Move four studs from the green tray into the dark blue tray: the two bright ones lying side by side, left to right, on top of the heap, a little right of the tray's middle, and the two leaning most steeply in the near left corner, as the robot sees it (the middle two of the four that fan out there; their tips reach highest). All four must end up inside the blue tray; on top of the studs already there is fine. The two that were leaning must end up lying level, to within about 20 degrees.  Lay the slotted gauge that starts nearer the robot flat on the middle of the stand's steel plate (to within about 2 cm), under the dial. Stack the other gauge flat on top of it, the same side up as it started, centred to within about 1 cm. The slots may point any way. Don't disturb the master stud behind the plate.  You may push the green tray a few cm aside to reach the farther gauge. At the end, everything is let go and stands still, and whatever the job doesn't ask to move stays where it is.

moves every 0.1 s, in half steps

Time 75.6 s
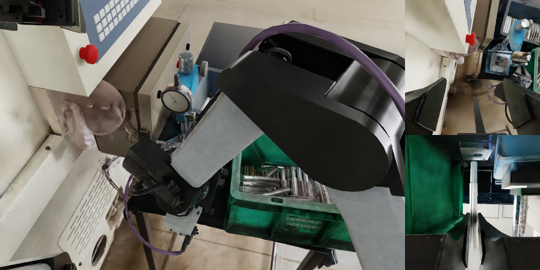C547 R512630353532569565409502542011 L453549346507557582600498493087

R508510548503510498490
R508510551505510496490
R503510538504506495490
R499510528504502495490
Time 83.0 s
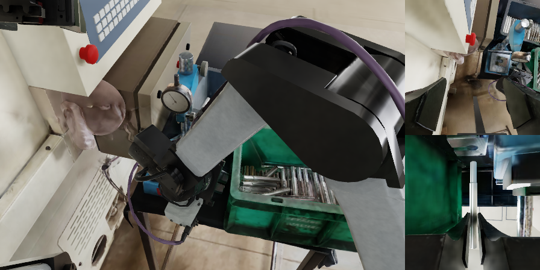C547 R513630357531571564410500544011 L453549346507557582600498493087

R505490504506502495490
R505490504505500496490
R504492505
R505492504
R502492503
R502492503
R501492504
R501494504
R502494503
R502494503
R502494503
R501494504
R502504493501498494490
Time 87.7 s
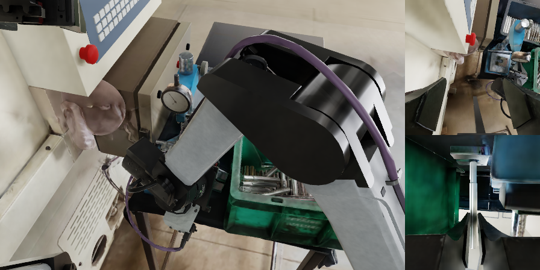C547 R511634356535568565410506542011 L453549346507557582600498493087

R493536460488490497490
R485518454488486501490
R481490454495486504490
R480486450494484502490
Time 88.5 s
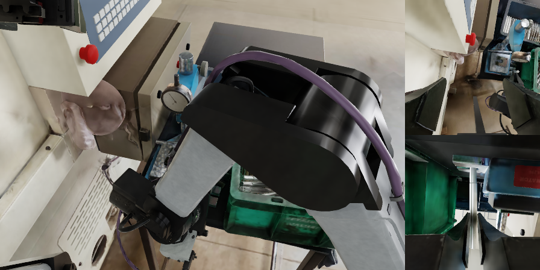C547 R506636345529569566405511530011 L453549346507557582600498493087

R464490437494478505490
R474490442493480500490
R486492448490484497490
R493498468492490499490
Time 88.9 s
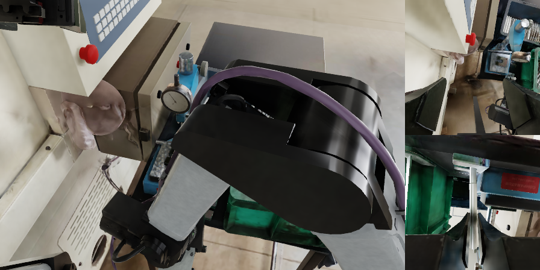C547 R502636337525569568403515520011 L453549346507557582600498493087

R501506484493496500490
R504504489
R504504489
R504504489
R504504489
R504504489
R504504489
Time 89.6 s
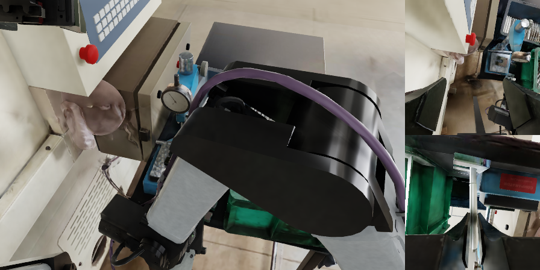C547 R502636337525569568403515520011 L453549346507557582600498493087

R503502490
R504502492
R501502494
R501502494
R499502496
R499502496
R499502496
R499502496
R499502496
R499502496
R499502496
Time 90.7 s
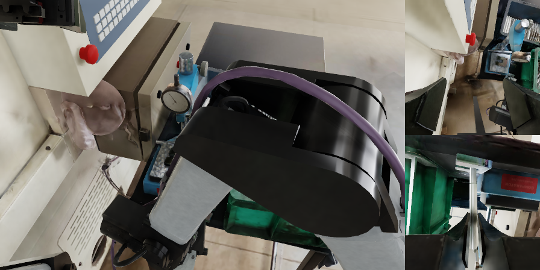C547 R502636336524569568403515519011 L453549346507557582600498493087

R499502496
R499502496
R499502496
hold
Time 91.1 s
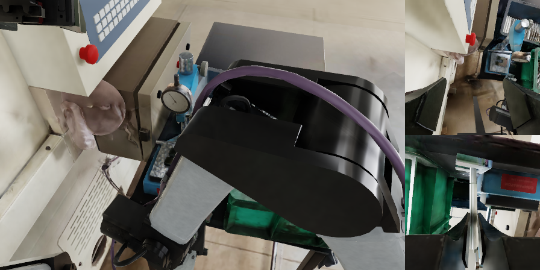C547 R502636336524570568403515519011 L453549346507557582600498493087

R504478502502502506490
R509452508506504511490
R532426509513530510490
R555400514523556508490
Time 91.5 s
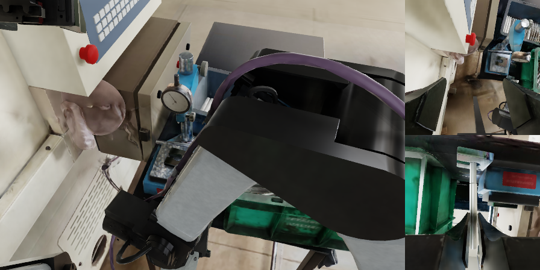C547 R504633333524574563403511523011 L453549346507557582600498493087

R547416520520566500490
R535436524513564498490
R528396524518554504490
R536362518520546507490
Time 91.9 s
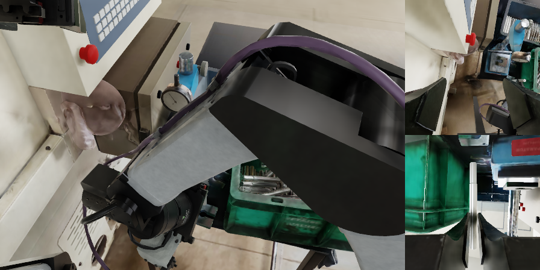C547 R506623334536576555413506548011 L453549346507557582600498493087

R551336502526548515490
R550314498534554529490
R551318495543564545490
R554338490545572551490
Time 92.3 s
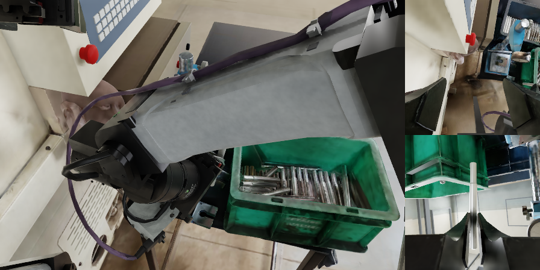C547 R510601330535578552428487568011 L453549346507557582600498493087

R564364505547578560490
R565380524548582569490
R583414555550586575490
R593442578552588576490
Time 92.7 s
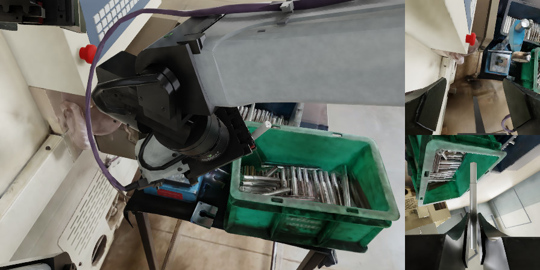C547 R522588331529582550469459586011 L453549346507557582600498493087

R599468601554592577490
R596484616554594577490
R565498646557596577490
R541502669560596578490
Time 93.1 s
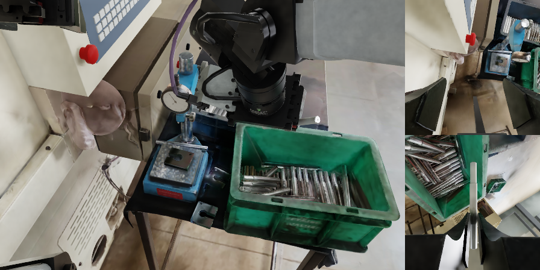C547 R538589341526584547521447582011 L453549346507557582600498493087

R507514681559594573490
R484524691558592572490
R467528691558590572490
R466528689558590572490
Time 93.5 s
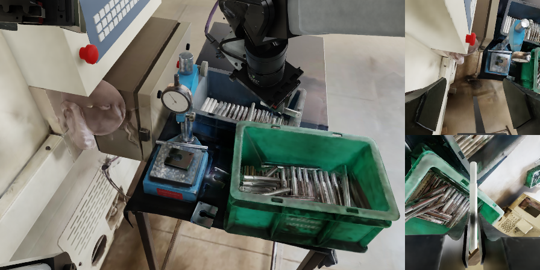C547 R539598361521585547569453555011 L453549346507557582600498493087

R467526691558592572490
R467526691557594570490
R467530691557594570490
R466532689558594572490
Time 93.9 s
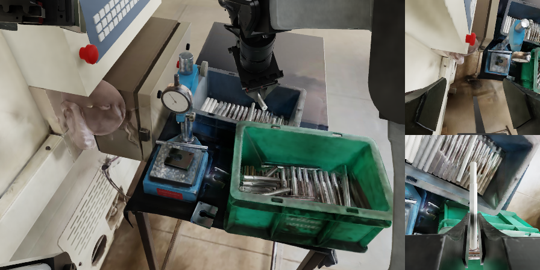C547 R533609382515585551596474514011 L453549346507557582600498493087

R474538681558586564490
R481542676554578557490
R482560643549558536490
R480574617543544518490
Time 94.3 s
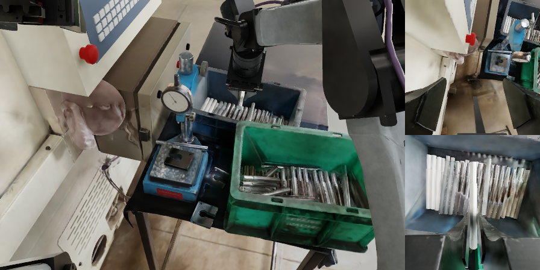C547 R527622399512582556598500479011 L453549346507557582600498493087

R494588572530530503490
R506594548522524496490
R511562544522520493490
R518538544524518492490
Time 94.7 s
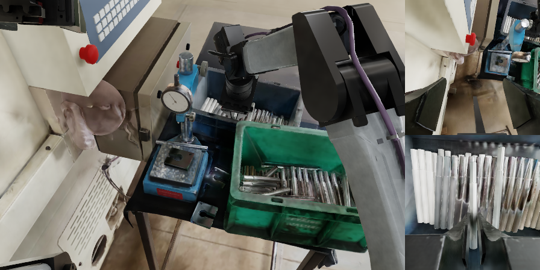C547 R525639400513584553596503473011 L453549346507557582600498493087

R522510543521516492490
R523498538518514494490
R523496538518512494514
R523498538517512493512
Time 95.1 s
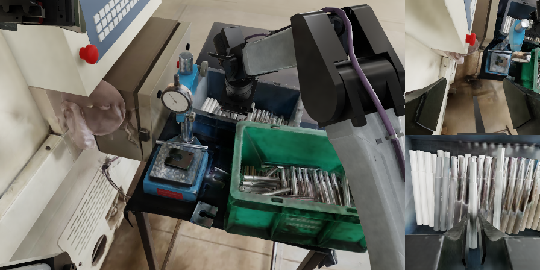C547 R525640400513583554596503472017 L453549346507557582600498493087

R523498538517514493510
R523498538517514493500
R523498538517512493500
R523498538517514493500
R523498538518514494500
R523496538518512494500
R523498538517512493500
R522498536517512493500
R523496538518514494500
R523498538518514494500
R523498538517512493500
R523498538517512493500
R523498538517512493500
R523498538517512493500
R523498538518514494500
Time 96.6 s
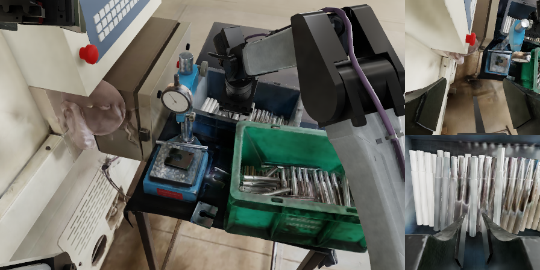C547 R525640400513583554596503472022 L453549346507557582600498493087

R520496537518512494500
R517496533515512494500
R517498530512510493500
R517498527512510493500
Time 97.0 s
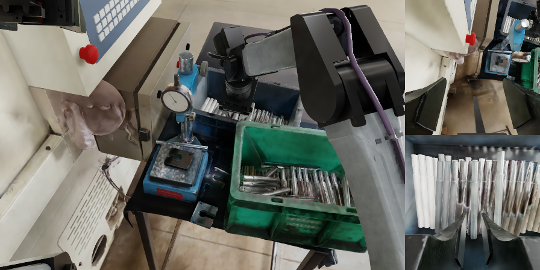C547 R525640401514582555596503471022 L453549346507557582600498493087

R517498527512510493500
R516494528512510493500
R517496530512510493500
R519496529512510493500
R517494530512510493500
R516494528514510495500
R516494528514510495500
R516494528514510495500
R512450509508508494500
R506406488504508492500
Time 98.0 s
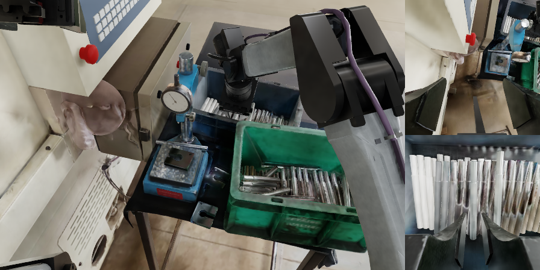C547 R525641401514582555596503471022 L453549346507557582600498493087

R507378462495508506500
R508352444488510521500
R520340433487518540500
R536352421482524550500
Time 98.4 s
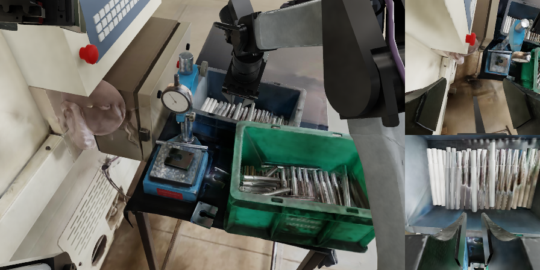C547 R525621395508585551593512466022 L453549346507557582600498493087

R558376410477530557500
R560388406474534562500
R542402392476532565492
R522410382478532568492
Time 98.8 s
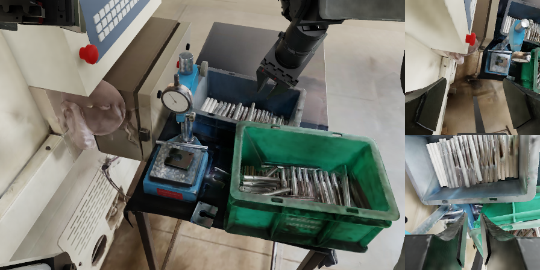C547 R537607385495590544581529450019 L453549346507557582600498493087

R501430370481528569495
R489442374487526570500
R480460365484526569500
R476468366486526568500
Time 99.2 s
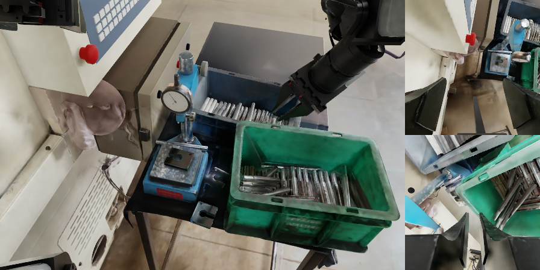C547 R539602359471590533557544431015 L453549346507557582600498493087

R475466379490526567500
R475460389497526567500
R480480415502528563500
R484502432501530559500
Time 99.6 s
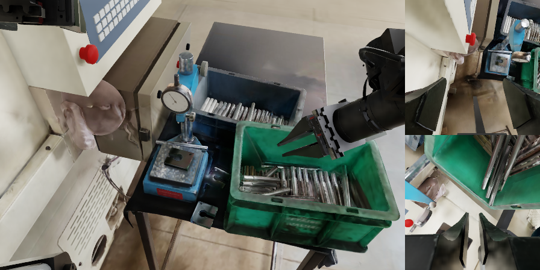C547 R538603338451581532530550419015 L453549346507557582600498493087

R471542454492520546500
R456568468485510536500
R462558489490504520500
R472548496493502508500
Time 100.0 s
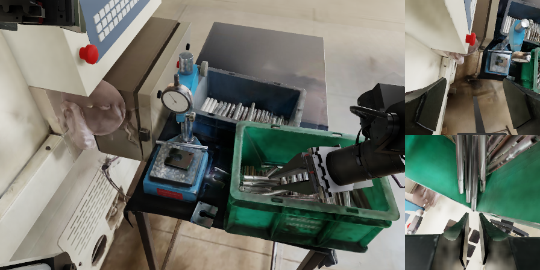C547 R535615331443577527517544412015 L453549346507557582600498493087

R482504509504500505500
R488482514509500506500
R493482508506500505500
R492482506506500505500
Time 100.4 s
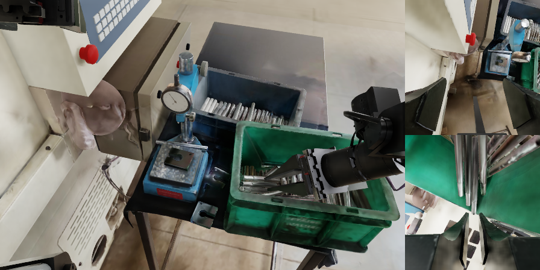C547 R534616331442577527516543411015 L453549346507557582600498493087

R494482505506500505500
R494482505506500505500
R494484505506498505500
R494484505506498505500
R494484505506498505500
R494482505506498505500
R494482505506498505500
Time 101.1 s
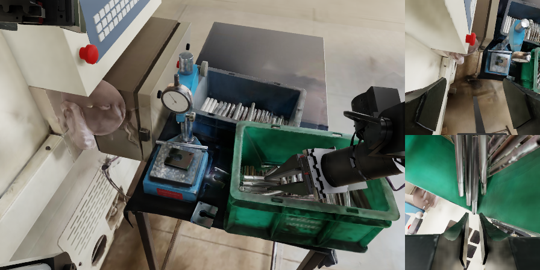C547 R534616331442577527516543411015 L453549346507557582600498493087

R494484505506498505500
R494484505505498504500
R494484505505498504500
R494484505505498504500
R494484505505498504500
R483494510501494504500
R470504517496488505500
R463512520494486505500
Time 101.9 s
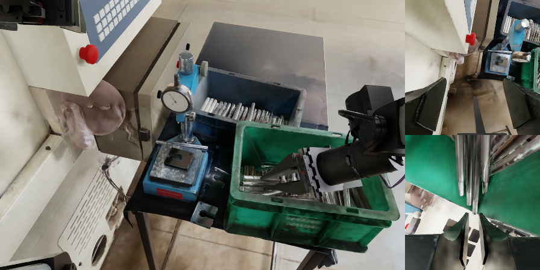C547 R531617332441577524519543412015 L453549346507557582600498493087

R461518519492486503500
R470518513492488503500
R477516512492490503500
R484512512495494504500
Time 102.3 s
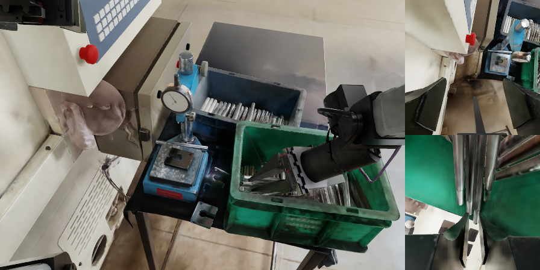C547 R527620333439578517524538411015 L453549346507557582600498493087

R483510507495494504500
R484508505497494502500
R482512506497494502500
R487514500497494500500
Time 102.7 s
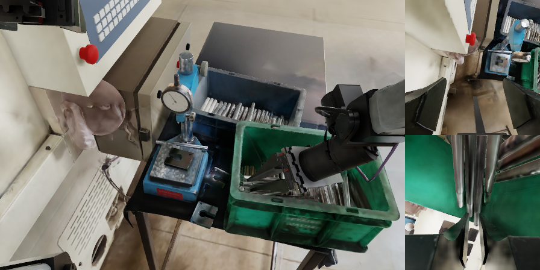C547 R527621334439578515525537410015 L453549346507557582600498493087

R494516492498496497500
R492516493
R492516493
R492516493
R492516493
R492516493
R492516493
R492516493
R492516493
R492516493
R492516493
R492516493
R492516493
R492516493
R498508497499498498485
R500502500499500498485
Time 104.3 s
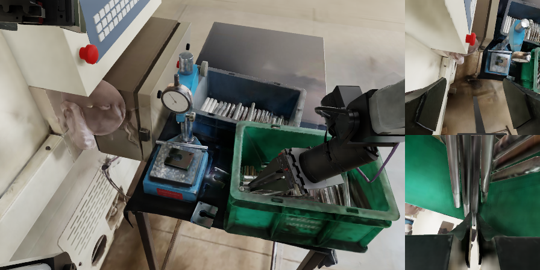C547 R527621333439578513525535410006 L453549346507557582600498493087

R499500506503500500494
R496498508
R496498508
R496498508
R496498508
R496498508
R496498508
R496498508
R496498508
R495498506
R496498505
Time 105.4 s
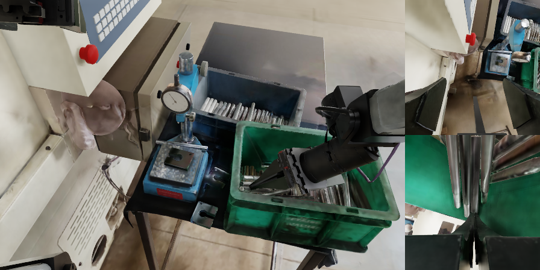C547 R527621333440578514525535410000 L453549346507557582600498493087

R496498505
R496498505
R496498505
R495498504
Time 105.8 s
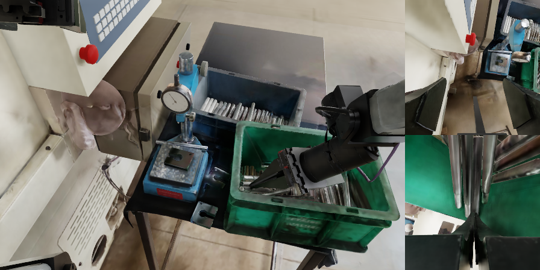C547 R527621333439578515525536410000 L453549346507557582600498493087

R497498502
hold
R501500494
R501502494493502500500
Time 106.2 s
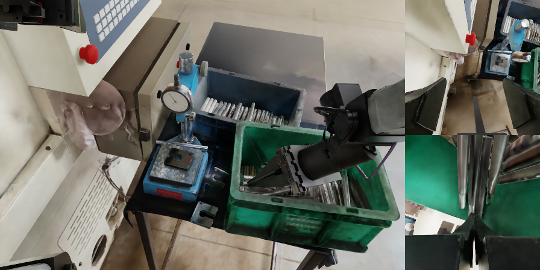C547 R526621334439578516526539411000 L453549346507557582600498493087

R501502492493502500500
R501502492493502500500
R511492492497504500500
R520484493500508500500
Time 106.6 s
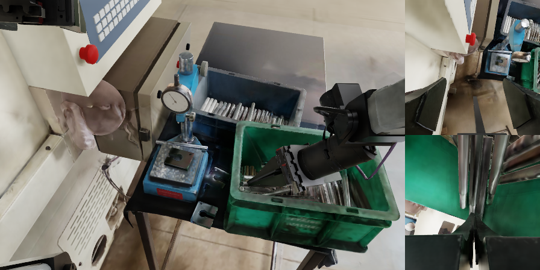C547 R526621335439578516525538411000 L453549346507557582600498493087

R528480487503510500514
R530480480503512500514
R527490475497510500512
R518498474493508500500
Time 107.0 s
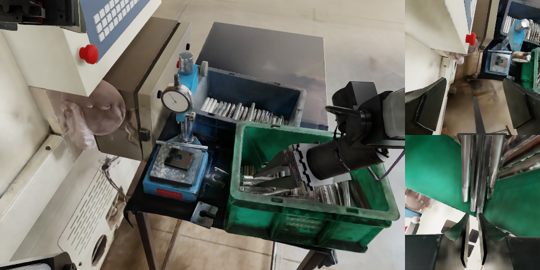C547 R529618334440577522522542412013 L453549346507557582600498493087

R503508483490500500500
R492514489488496501500
R494514489490496500500
R500514487494498499500
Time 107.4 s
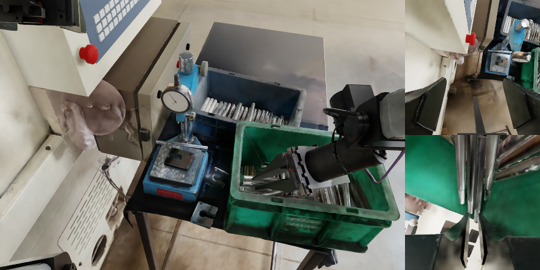C547 R529619334440577520522540411013 L453549346507557582600498493087

R503506490
R503504490
R503506488
R504506485494500499500
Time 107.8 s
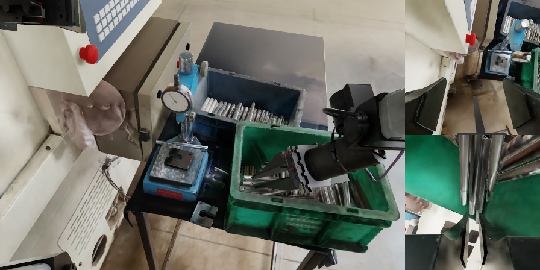C547 R529619335440577521522542412013 L453549346507557582600498493087

R504506485494500499500
R503506483492500499500
R503506483492500499500
R503506483492500499500
R504506482492500499500
R504506482492500499500
R503506483492500499500
R503506483492500499500
R504506482492500499500
R503518478487500500500
R503528470482500499500
R497530465482496499500
R489528461482494499500
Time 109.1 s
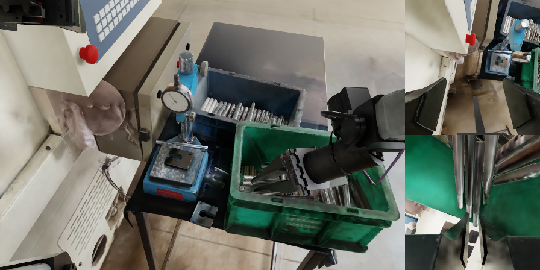C547 R529621334440578519522539411013 L453549346507557582600498493087

R484520462484492499500
R485518464486492498500
R489518466486494498500
R491518464486494498500
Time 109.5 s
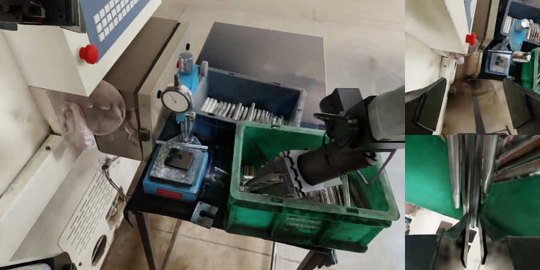C547 R526622332439578516526539412013 L453549346507557582600498493087

R494512475489496498500
R493506483493496498500
R493506483493496498500
R494506482492496499500
R494506482492496499500
R494506482492496499500
R494506482492496499500
R494506482492496499500
R494506485494496499500
R494506485494496499500
R494506485494496499500
R494506485494496499500
R494506485494496499500
R494506485494496499500
R494504485494496499500
R494506485494496499500
R494506485494496499500
R494506485494496499500
R497504492497498500486
R500502500500500500486
R500500500500500500490
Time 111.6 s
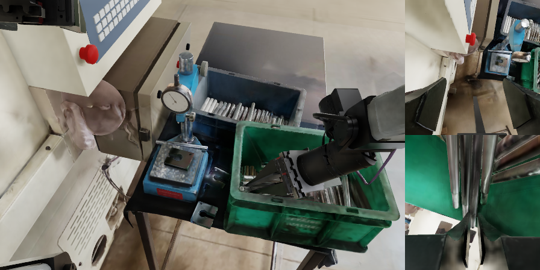C547 R526622332439578516526538411010 L453549346507557582600498493087

R500500500500500500490
R500500500500500500490
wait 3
R500474497497500500490
R500448497
R495432484492502496490
R490420470488504494490
R494410465491498484490
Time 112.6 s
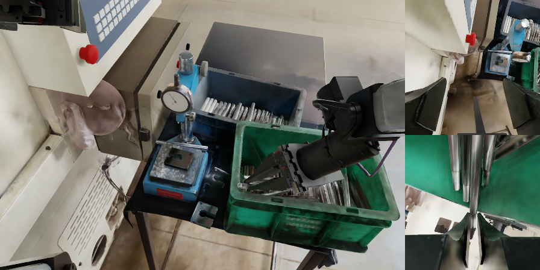C547 R523614329441579512529535411010 L453549346507557582600498493087

R500406460494490475490
R510400497508476464490
R520400530518464457490
R548434574519464451490
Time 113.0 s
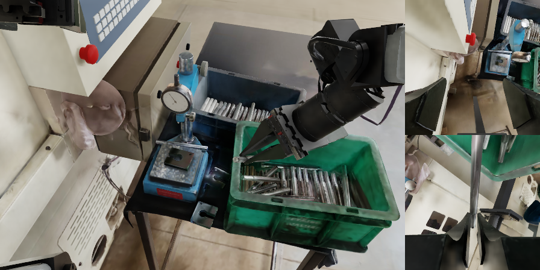C547 R520596334449585514544540420010 L453549346507557582600498493087

R574476597512468449490
R590524598501470444490
R597538595498470444490
R599532596502468446490
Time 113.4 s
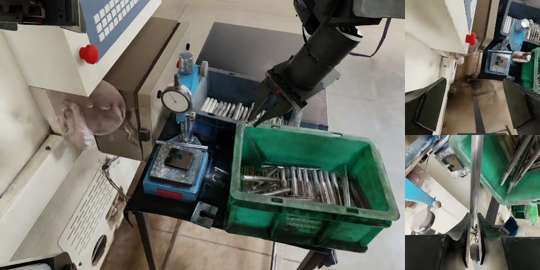C547 R526597353467594512564532430010 L453549346507557582600498493087

R599524601504468448490
R599524611509468448490
R601526619512468446490
R602542624517468445490
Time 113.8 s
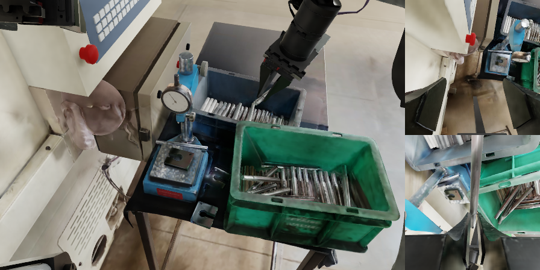C547 R533600372481597516578525443010 L453549346507557582600498493087

R604554630523470443490
R589588606521470445490
R574614590520470446490
R562628566517476455490
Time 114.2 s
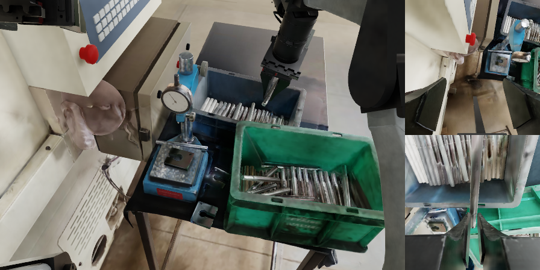C547 R541615389500597524591510460010 L453549346507557582600498493087

R554630557517482463490
R544632529511488472490
R542632516506494478490
R539614509504498482490
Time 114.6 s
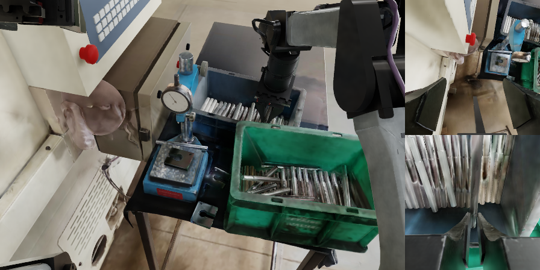C547 R543636390506597524594502466010 L453549346507557582600498493087

R539596506503500483490
R538566507502500486490
R536548508503500488490
R529520509504502492490
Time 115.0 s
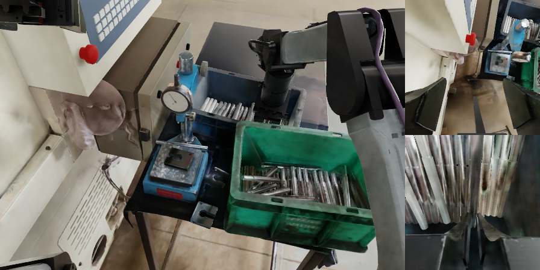C547 R543644390507597524594501467010 L453549346507557582600498493087

R524504505502502496490
R524504502500502497514
R526506501500502497512
R526506501499502496510
